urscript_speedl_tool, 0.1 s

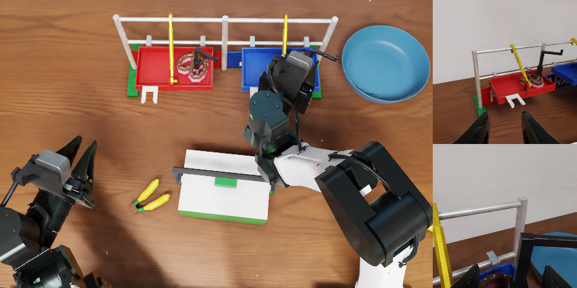R 166 723 427, 50 3 86, 86 -3 -50, 44. L -223 662 231, 36 3 93, 93 0 -36, 24. Camera 901, -1 94 33, 100 1 0

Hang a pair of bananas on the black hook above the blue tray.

speedl(in_tool([0.050, 0.076, -0.047, -0.10, -0.03, -0.11]), a=5) # right
rq_move(131) # right
speedl(in_tool([0.000, 0.000, 0.000, 0.00, 0.00, 0.00]), a=5) # left
rq_move(186) # left
